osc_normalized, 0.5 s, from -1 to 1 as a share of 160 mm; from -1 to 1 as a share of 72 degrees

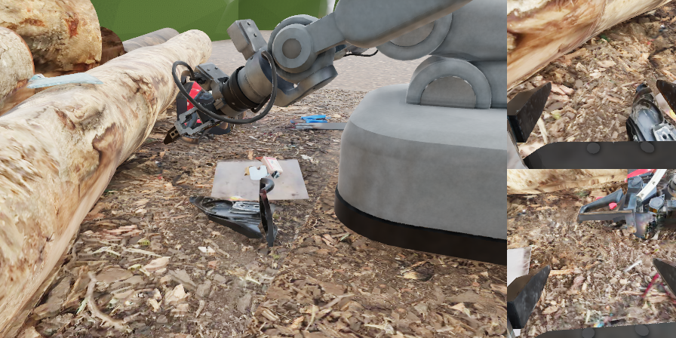R 304 -345 219, 79 19 -58, 25 -97 2, 101. L 304 325 219, 79 -24 -57, -26 -96 3, 101. Camera -86 1045 444, 31 -89 -34, -94 -33 0

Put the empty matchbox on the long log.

[0.000, 0.000, 0.000, 0.000, 0.000, 0.000, -1.00, -0.052, -0.359, -0.066, 0.118, 0.201, -0.135, -1.00]
